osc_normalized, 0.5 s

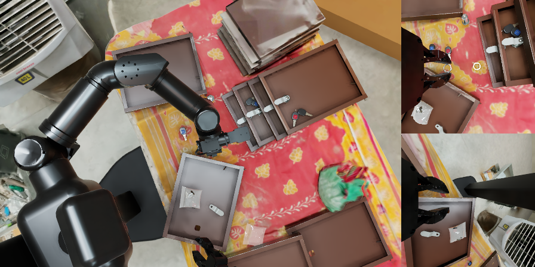R 167 -266 52, -27 48 -83, 68 71 19, 44. L 404 42 53, 0 1 -100, -26 -97 -1, 29. Camera 340 6 1229, 5 8 -100, 86 -51 0

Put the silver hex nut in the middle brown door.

[0.000, 0.000, 0.000, 0.000, 0.000, 0.000, 0.14, -0.330, -0.550, -0.109, -0.005, -0.003, 0.297, 1.00]
